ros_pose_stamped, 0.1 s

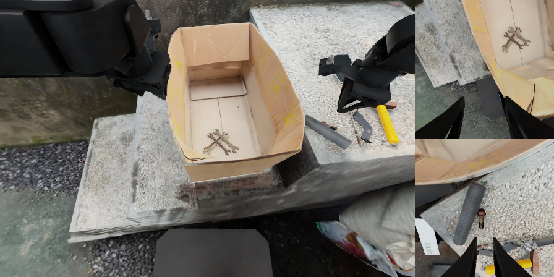R 517 -305 86, 3 2 -100, 93 -37 3, 19. L 507 147 139, 19 -3 -98, -21 -98 -1, 49. Base. Camera 218 25 437, 50 0 -86, 0 -100 0
right_pose: {position: {x: 0.5165, y: -0.3053, z: 0.0860}, orientation: {x: 0.828, y: 0.561, z: 0.019, w: 0.002}}
right_gripper: {position: 0.0195}
left_pose: {position: {x: 0.5067, y: 0.1469, z: 0.1394}, orientation: {x: 0.990, y: -0.104, z: 0.097, w: 0.006}}
left_gripper: {position: 0.0493}
base: {forward: 0.0000, left: 0.0000, turn_left: 0.000}

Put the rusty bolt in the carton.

right_pose: {position: {x: 0.5153, y: -0.3171, z: 0.0674}, orientation: {x: 0.827, y: 0.562, z: 0.022, w: 0.002}}
right_gripper: {position: 0.0197}
left_pose: {position: {x: 0.5068, y: 0.1471, z: 0.1393}, orientation: {x: 0.990, y: -0.104, z: 0.097, w: 0.006}}
left_gripper: {position: 0.0496}
